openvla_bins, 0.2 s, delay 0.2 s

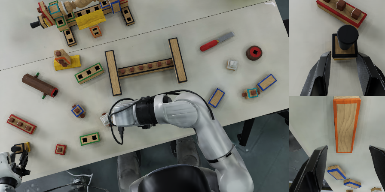R 13 66 780, 25 13 96, -13 -98 16, 52. L -399 183 771, -11 -56 82, 99 -16 2, 31. Camera 834, 0 -17 -99

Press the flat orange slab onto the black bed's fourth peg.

128 128 128 128 128 128 158 128 128 130 128 128 128 0
